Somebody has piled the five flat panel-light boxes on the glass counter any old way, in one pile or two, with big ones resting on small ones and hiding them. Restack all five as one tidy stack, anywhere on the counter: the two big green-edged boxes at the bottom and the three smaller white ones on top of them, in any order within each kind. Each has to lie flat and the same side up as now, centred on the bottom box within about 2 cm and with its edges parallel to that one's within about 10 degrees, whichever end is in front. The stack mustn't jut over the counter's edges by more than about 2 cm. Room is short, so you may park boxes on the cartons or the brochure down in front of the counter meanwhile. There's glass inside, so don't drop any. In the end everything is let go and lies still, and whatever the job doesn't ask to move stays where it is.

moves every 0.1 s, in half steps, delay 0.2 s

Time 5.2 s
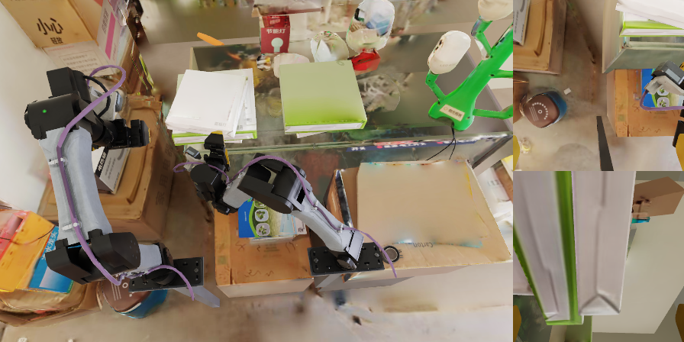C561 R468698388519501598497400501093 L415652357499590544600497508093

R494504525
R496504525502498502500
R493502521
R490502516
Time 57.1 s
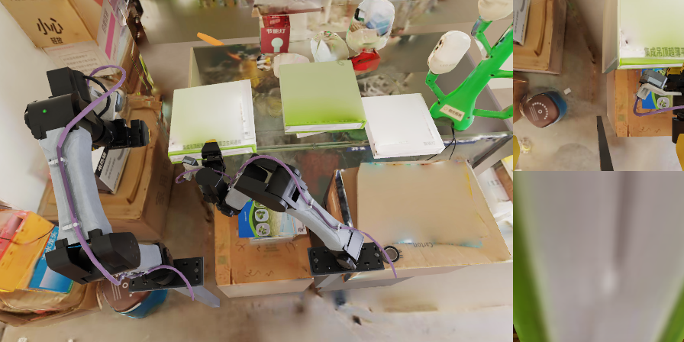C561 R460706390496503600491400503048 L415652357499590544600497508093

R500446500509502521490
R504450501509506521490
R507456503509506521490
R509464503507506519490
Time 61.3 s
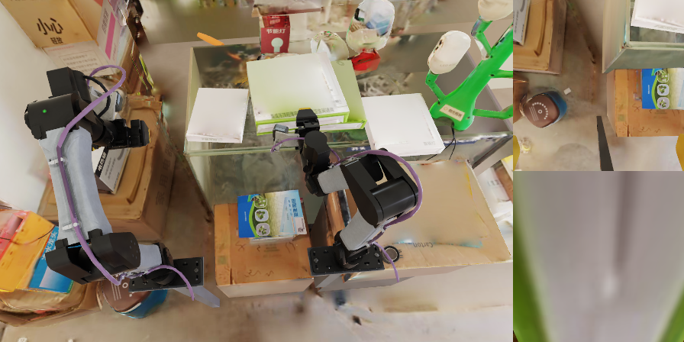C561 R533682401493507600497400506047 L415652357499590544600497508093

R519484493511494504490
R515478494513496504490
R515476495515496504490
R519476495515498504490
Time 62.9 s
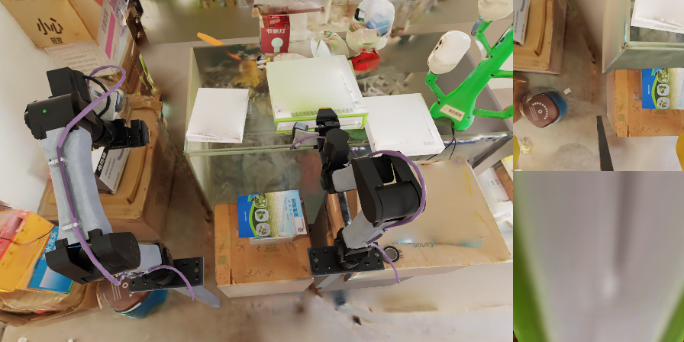C561 R546685402497510599499400509047 L415652357499590544600497508093

R500466498517498503490
R500462500519500503490
R500464502517500503490
R500468502514500502490
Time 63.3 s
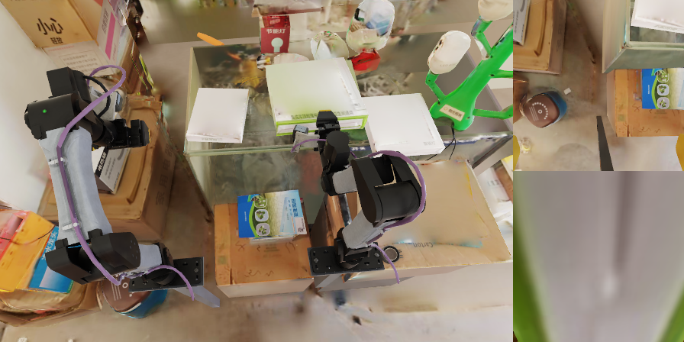C561 R546686401496510599499400510047 L415652357499590544600497508093

R500472502512500502490
R500472502512500502490
R500474502512500502490
R500474502512500502490 L498502514507506507500
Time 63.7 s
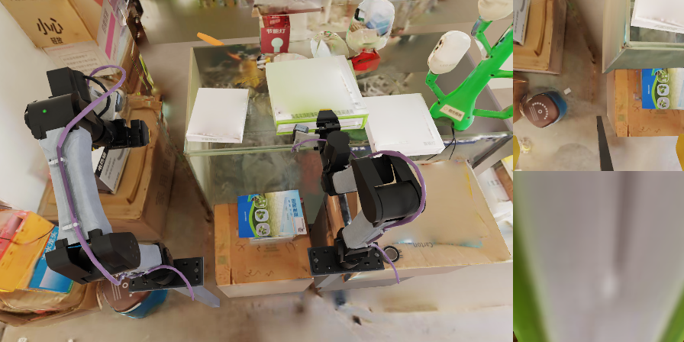C561 R546685401496508600499400508047 L415652357499590544600497508093

R500474502512500502490 L495504531514514514500
R500474500512500502490 L491506544520518521500
R500472500512500502490 L490500552527522528500
R500472500512500502490 L495502558532530533500
R498474500512500502490 L498506561534534537500
R498474500512500502490 L500512565535536539500
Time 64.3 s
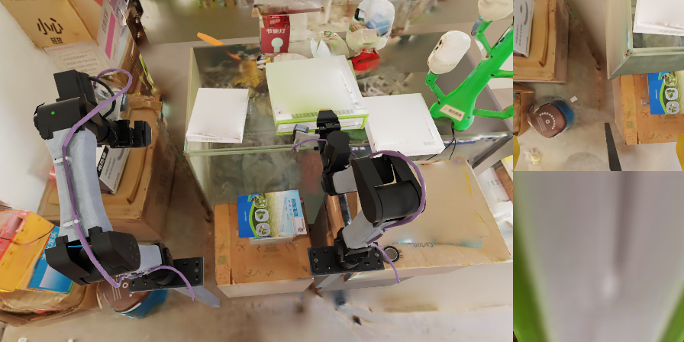C561 R546685401496508600499400508047 L414656362497588548600503501093

R500472500512500502490 L501510569535538541500
R500472500512500502490 L499508571537538541500
R500472500512500502490 L500504573539538542500
R500472500512500502490 L500502573541538542500
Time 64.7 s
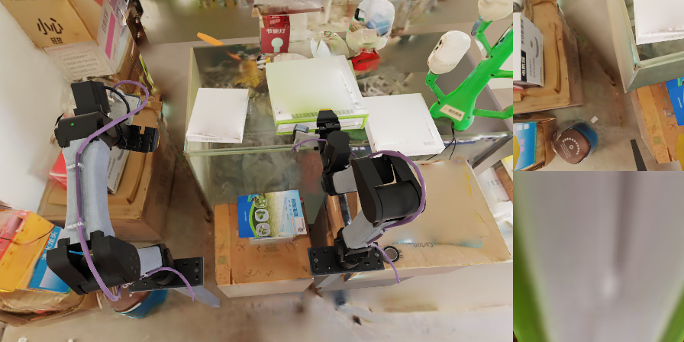C561 R546685401496508600499400508047 L415663368495582557597517484093

R500472500512500502490 L502498573541538542500
R500474500512500502490 L504496572541538542500
R500472500512500502490 L506494574543540542500
R500472500512500502490 L508496574543542542500
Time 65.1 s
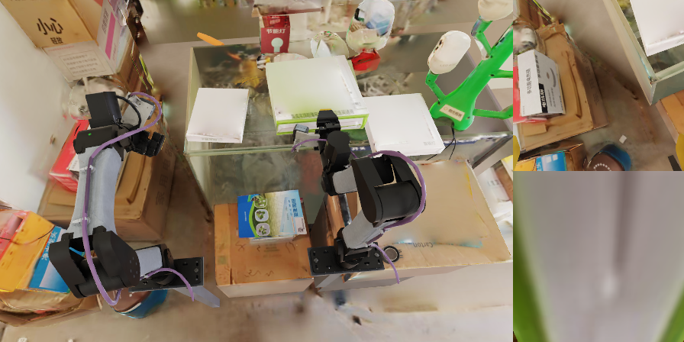C561 R546685401496508600499400508047 L415670375494575566590532471093

R500472502512500502490 L512498573543542540500
R498472502512500502490 L514500575541544538500
R498472502512500502490 L516506574539544538500
R498472502512500502490 L518510574539544538500
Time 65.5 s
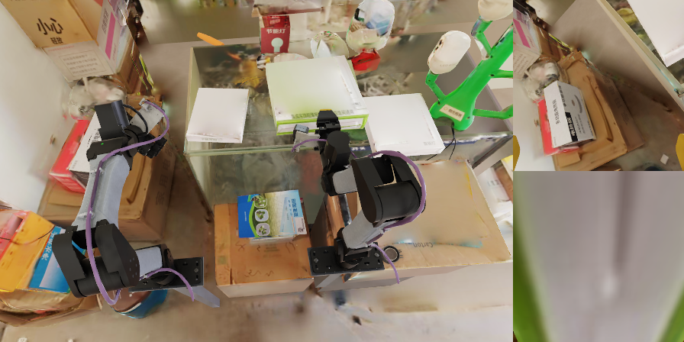C561 R546685401496508600499400508047 L415675384495563577575553461093

R500472502512500502490 L517510570539544538500
R500472502512500502490 L517508568541544538500
R498472502512500502490 L517508566540544536500
R500472502512500502490 L516508564538544536500
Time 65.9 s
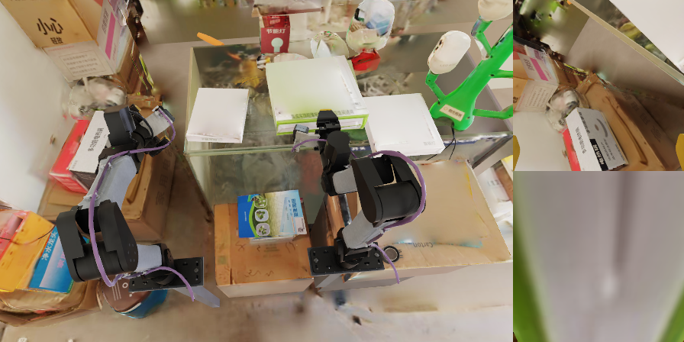C561 R546685401496508600499400508047 L416682392501554584557569455093

R500472502512500502490 L514510563538542536500
R500472502512500502490 L511512559539542538500
R500472502512500502490 L513516555538542536500
R498472502512500502490 L513518553536542537500
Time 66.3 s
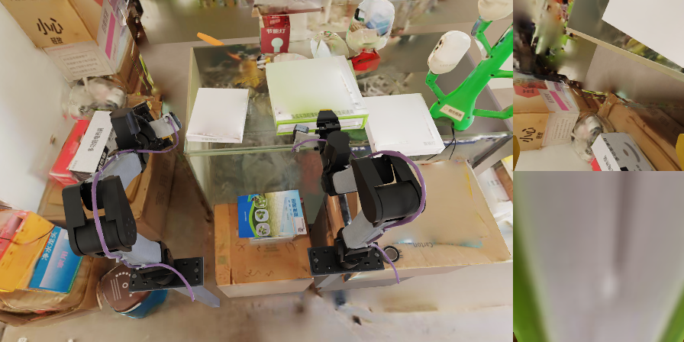C561 R546685401496508600499400508047 L418687400510546588539579454093

R500472502512500502490 L512518551536542537500
R500472502512500502490 L513518553536542537500
R498472502512500502490 L513514555536542535500
R500472502512500502490 L511506569535540531500
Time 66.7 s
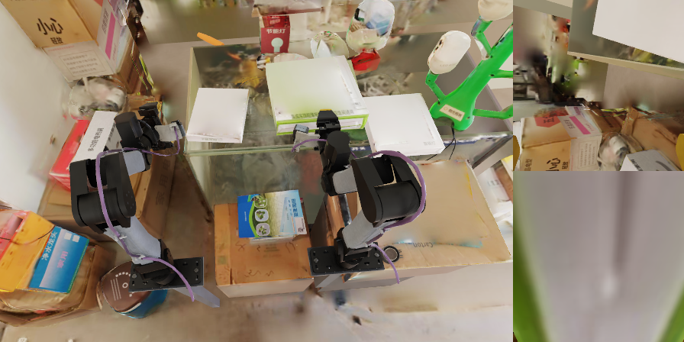C561 R546685401496508600499400508047 L420697408522540589515589457093

R500472502512500502490 L512506577535540527500
R500472502512500502490 L514504587527534518500
R498472502512500502490 L516506589520528511500
R500472502512500502490 L516502572515522506500
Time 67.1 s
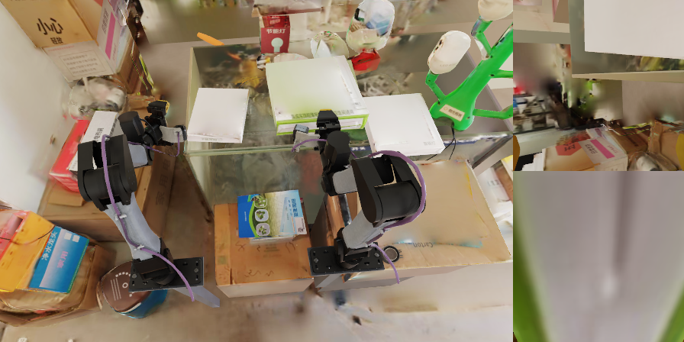C561 R546685401496508600499400508047 L421703416532535588499593463093

R498472502512500502490 L520502572511520502500
R500472502512500502490 L524512575506520499500
R500472502512500502490 L527518567502518498500
R500472502512500502490 L533526568497518496500
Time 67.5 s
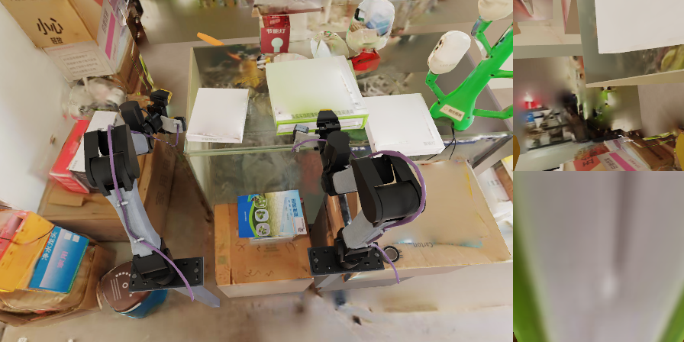C561 R546685401496508600499400508047 L420703431539529587492596472093

R498472502512500502490 L535530567495520497500
R498472502512500502490 L530528558495518497500
R500472502512500502490 L529530556495518497500
R500472502512500502490 L532534558493518497500
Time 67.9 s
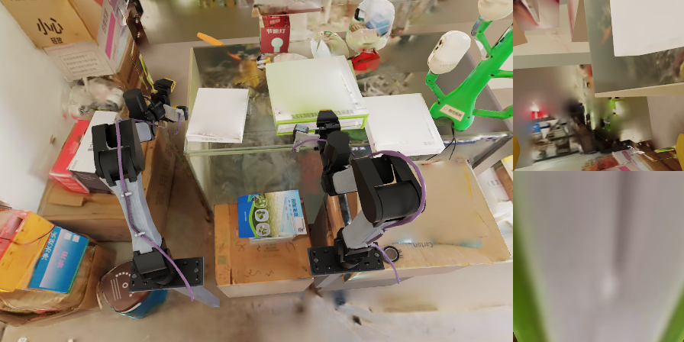C561 R546685401496508600499400508047 L422704444545526586490597476093

R498472502512500502490 L531534568495518497500
R498472502512500502490 L535538565495518497500
R500472502512500502490 L533542553491518497500
R500472502512500502490 L532544548491518495500
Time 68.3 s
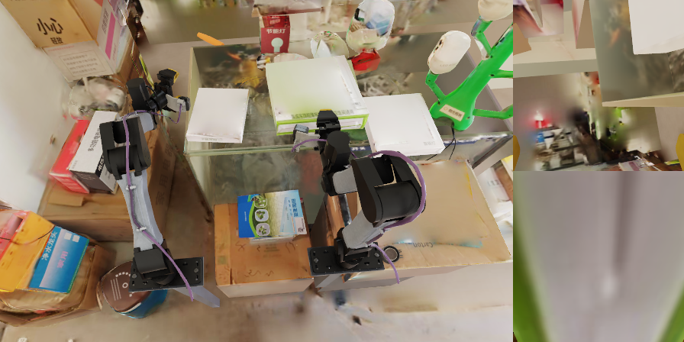C561 R546685401496508600499400508047 L423704454549524584490597478093

R500472502512500502490 L530542546491516497500
R500472502512500502490 L528540546493514497500
R500472502512500502490 L536538537491510497500
R500472502512500502490 L545536527491508497500
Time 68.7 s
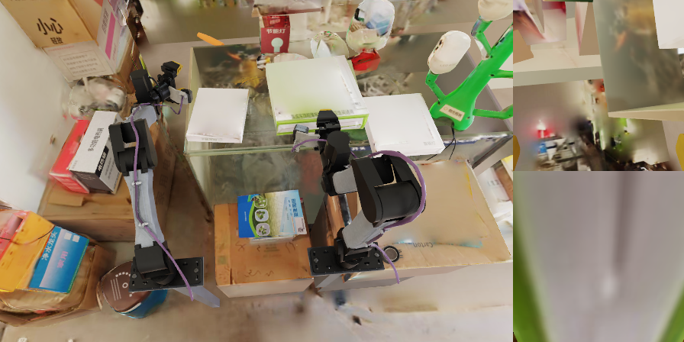C561 R546685401496508600498400508047 L425705465553522582489597481093

R500472502512500502490 L551540516489506498500
R500472502512500502490 L551540514489504498500
R500472502513500504490 L538542512488502498500
R498472502513500504490 L526538512489500498500
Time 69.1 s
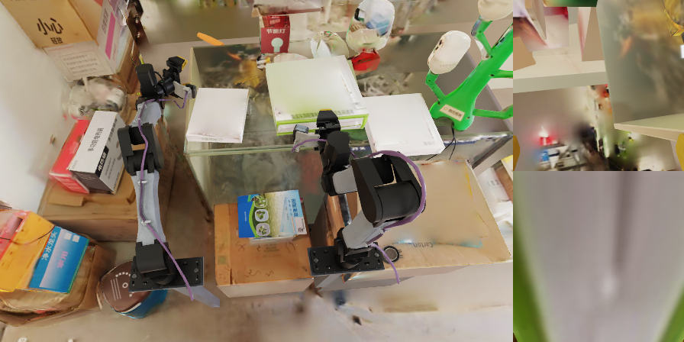C561 R546685401496508600498400508047 L431705471557521580488598482093

R498472502512500502490 L518534511491498497500
R500472502512500502490 L516534510494498499500
R500472502513500504490 L520532511
R500472500512500502490 L524530512496500499500
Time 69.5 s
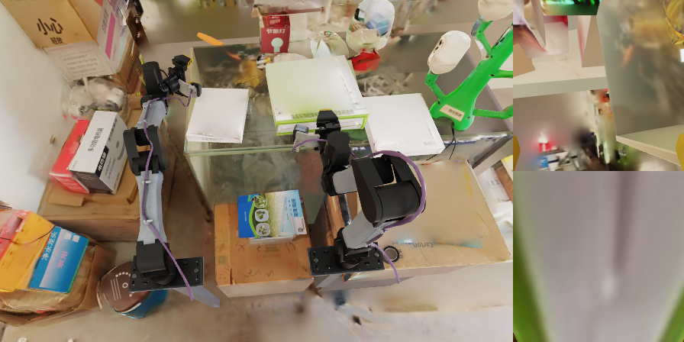C561 R546685401496508600498400508047 L434705473558522579488598482093

R500472500512500502490 L524530508
R500472500513500504490 L517534505493500497500
R500472502513500504490 L511538502491498497500
R500472500512500502490 L506536501491498497500
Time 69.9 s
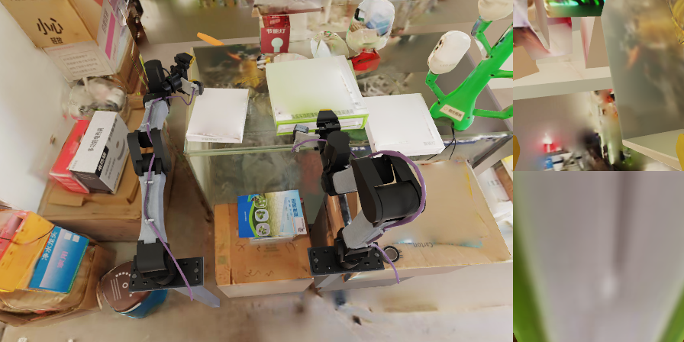C561 R546685401496508600498400508047 L437704475558520579487598484093

R500472500512500502490 L506536501491498497500
R500472500512500502490 L506536501491498497500
R500472500512500502490 L506532501492498499500
R500472500512500502490 L506524499
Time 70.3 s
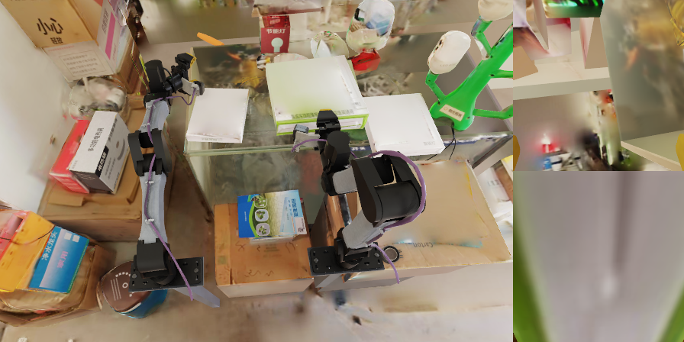C561 R546685401496508600498400508047 L437705475558521579488598483093

R500472500512500502490 L504508499
R498472500512500502490 L504508499
R500472500512500502490 L504508499
R500472500512500502490 L504506499
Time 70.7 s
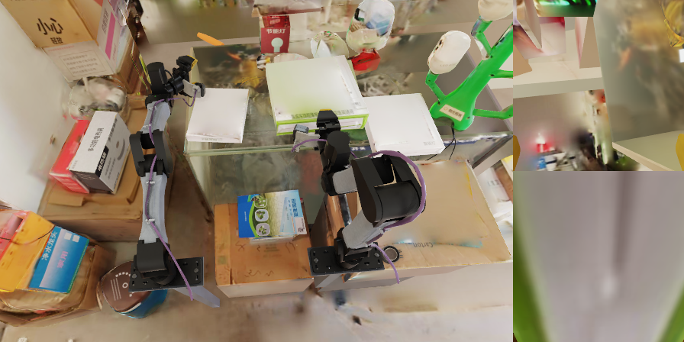C561 R546685401496508600498400508047 L437707475557522579488598481093

R500472502512500502490 L502508498
R500472502512500502490 L500508498
R500472500512500502490 L500506498
R500472500512500502490 L500506498
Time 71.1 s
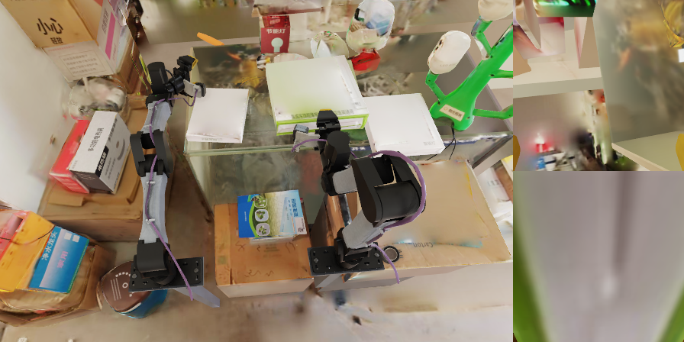C561 R546685401496508600498400508047 L438707475557523579488597481093

R500472502512500502490 L500506498
R500472502512500502490 L500506498
R498472500512500502490 L500506498
R498472500512500502490 L517502489502504500500
R500472500512500502490 L531500479504508499500
R500472500512500502490 L550506468498520498500
R500472502512500502490 L567510461492530499500
R500472502513500504490 L577512459492538499500
R500472502513500504490 L580510455492542499500
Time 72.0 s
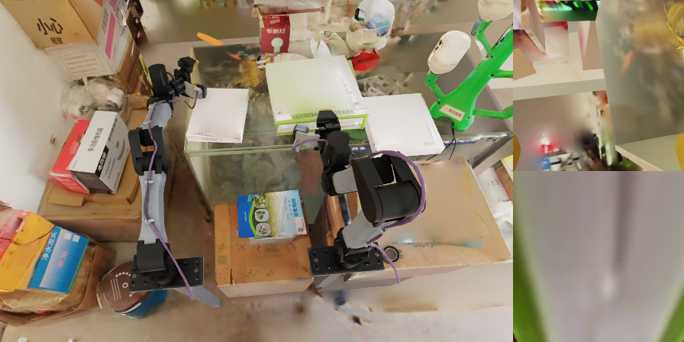C561 R546685401496508600498400508047 L440707473559520578487598484093

R500472500512500502490 L587506452492544499500
R498472500512500502490 L595506446491546497500
R500472502512500502490 L598506444493546497500
R500472500512500502490 L598506440491546497500
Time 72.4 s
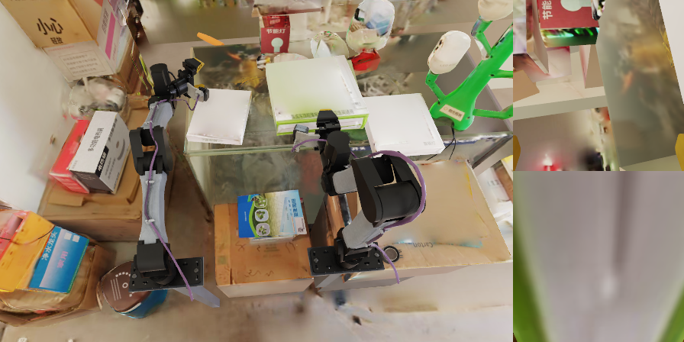C561 R546685401496508600498400508047 L444707471566521572485598486093

R500472500512500502490 L595508434491548497500
R500472502512500502490 L590508429489550496500
R500472500512500502490 L588508427487548496500
R500472500512500502490 L587508423485548496500
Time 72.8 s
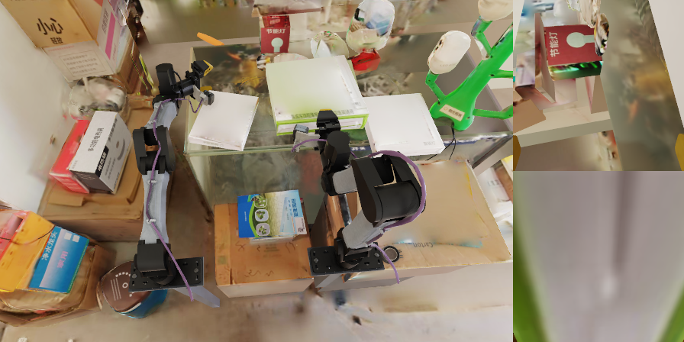C561 R546685401496508600498400508047 L453707466577520561482598491093

R500472500512500502490 L587506423485546496500
R500472500512500502490 L587504421485544496500
R500472500512500502490 L583504422483538497500
R500472500512500502490 L576502421483532495500
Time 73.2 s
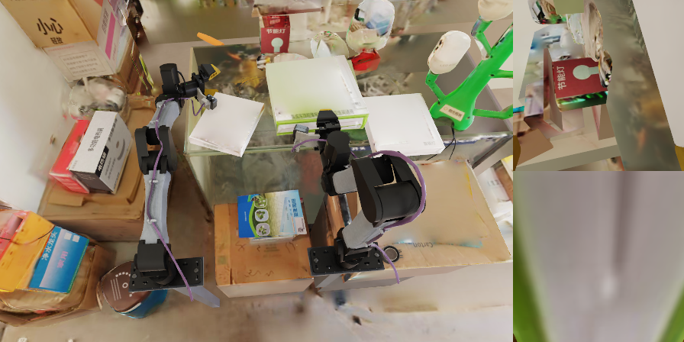C561 R546685401496508600498400508047 L460707461585519549480598497093

R500472500512500502490 L566502431483524495500
R500472500512500502490 L554500443485518494500
R500472502512500502490 L536488470489506496500
R500472502512500502490 L520476489489494496500
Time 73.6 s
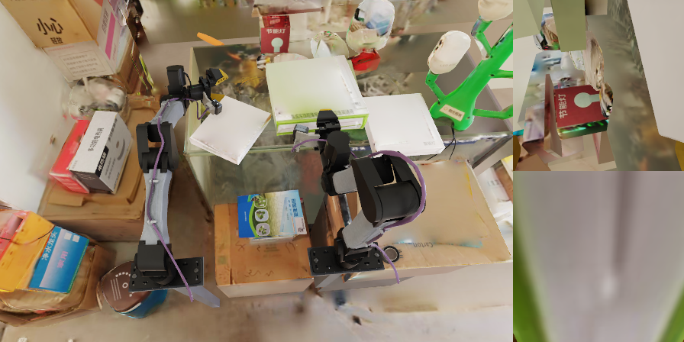C561 R546685401496508600498400508047 L468707454589521541479598495093

R500472500512500502490 L511458502489480496500
R500472500512500502490 L502440514491470495500
R498472500512500502490 L498424511497466494500
R500472500512500502490 L495404507503464495500
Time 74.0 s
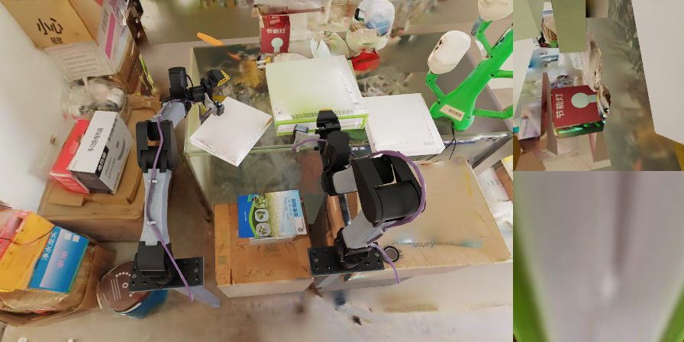C561 R546685401496508600498400508047 L468708453587522545480597490093

R500472500512500502490 L493390493508462497500
R500472502512500502490 L493374483514464496500
R500472500513500504490 L498364464520468497500
R498472500513500504490 L503356455524472498500
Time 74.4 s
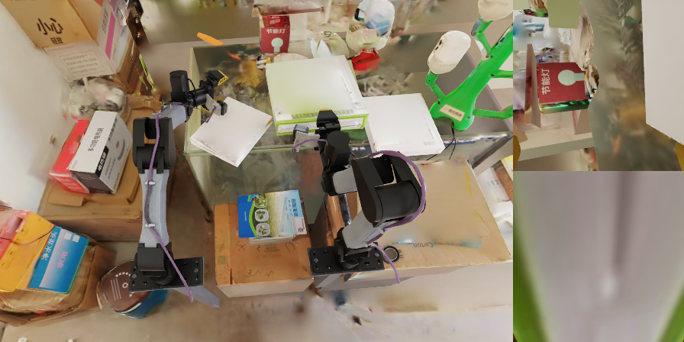C561 R546685401496508600498400508047 L466708451576528558482596477093

R500472500512500502490 L507362440526478498500
R500472500512500502490 L505372432526482498500
R500472500512500502490 L505384453526490496500
R500472500512500502490 L502396451524490496500
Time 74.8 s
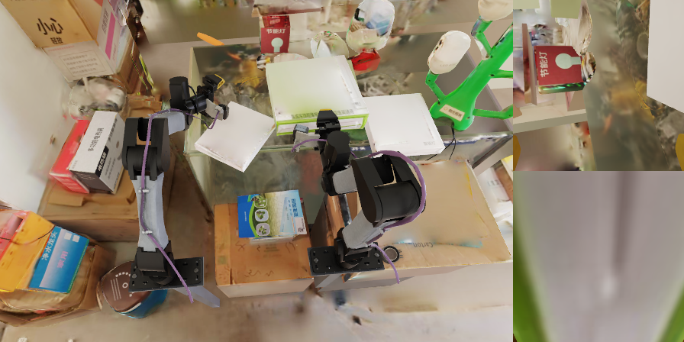C561 R546685401496508600498400508047 L464703441566532568483594472093

R500474500512500502490 L499410443522490498500
R500474500512500502490 L493416446522490498500
R500472502512500502490 L489416445520488501500
R500472502512500502490 L485418444522484500500
